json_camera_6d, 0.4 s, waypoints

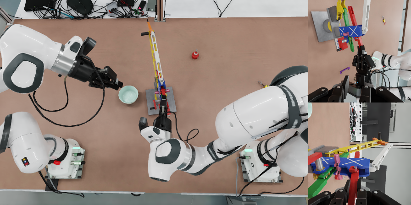R 47 -16 846, 8 -83 55, -5 -56 -83, 17. L -138 -64 697, 73 33 60, 68 -28 -68, 25. Camera 1060, -3 -38 -93
{"right": {"position": [0.047, -0.016, 0.846], "rotation": [-0.995, -0.037, 0.090, -0.054, -0.557, -0.829], "gripper": 0.017}, "left": {"position": [-0.138, -0.064, 0.697], "rotation": [0.056, -0.902, 0.428, 0.680, -0.279, -0.678], "gripper": 0.025}}

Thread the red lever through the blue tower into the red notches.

{"right": {"position": [0.047, -0.014, 0.852], "rotation": [-0.995, -0.043, 0.094, -0.054, -0.564, -0.824], "gripper": 0.000}, "left": {"position": [-0.138, -0.064, 0.697], "rotation": [0.056, -0.902, 0.428, 0.680, -0.280, -0.678], "gripper": 0.025}}
